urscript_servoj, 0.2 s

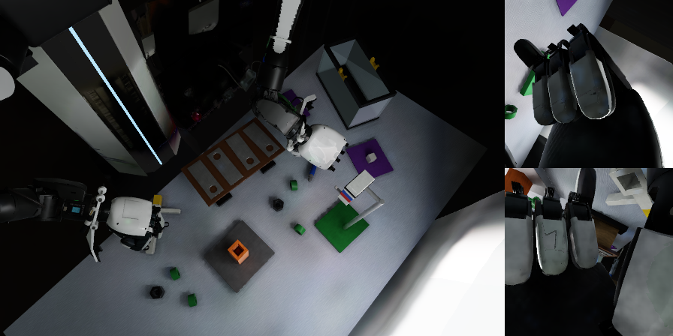R joints -75 -47 27 20 54 -113, 261 -171 47, -13 14 -98, -67 -74 -1, 56, tips 39 107 69, 39 27 76, 23 74 8, 39 72 -5, 53 72 -17. L joints 39 -59 47 -95 -68 144, 391 294 70, 9 -16 -98, 92 38 2, 39, tips 30 -104 72, 31 -40 76, 19 -74 9, 32 -73 -5, 47 -73 -20. Camera 541 -50 857, -27 23 -93, 65 76 0
servoj([-1.3163, -0.8167, 0.4687, 0.3421, 0.9363, -1.9763]) # right
rq_move(104) # right
set_thumb([0.039, 0.107, 0.069]) # right
set_index([0.039, 0.027, 0.076]) # right
set_middle([0.023, 0.074, 0.008]) # right
set_ring([0.039, 0.072, -0.005]) # right
set_little([0.053, 0.072, -0.017]) # right
servoj([0.6778, -1.0281, 0.8248, -1.6639, -1.1827, 2.5105]) # left
rq_move(150) # left
set_thumb([0.030, -0.104, 0.072]) # left
set_index([0.031, -0.040, 0.076]) # left
set_middle([0.019, -0.074, 0.009]) # left
set_ring([0.032, -0.073, -0.005]) # left
set_little([0.047, -0.073, -0.020]) # left

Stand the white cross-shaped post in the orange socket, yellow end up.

servoj([-1.3151, -0.8169, 0.4722, 0.3510, 0.9324, -1.9840]) # right
rq_move(112) # right
set_thumb([0.038, 0.108, 0.069]) # right
servoj([0.6767, -1.0665, 0.8523, -1.7006, -1.2342, 2.5363]) # left
rq_move(161) # left
set_index([0.031, -0.039, 0.076]) # left
